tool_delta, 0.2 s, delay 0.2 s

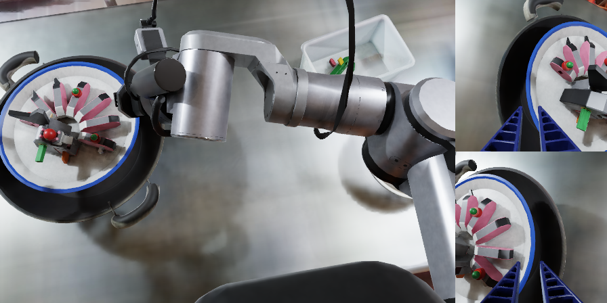R -156 635 299, -47 79 38, 87 37 31, 23. L -441 628 192, 6 78 62, 87 -35 35, 20. Camera 838, 0 95 31, 100 0 0

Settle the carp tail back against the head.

R502497493500501500501 L506505489504499494501
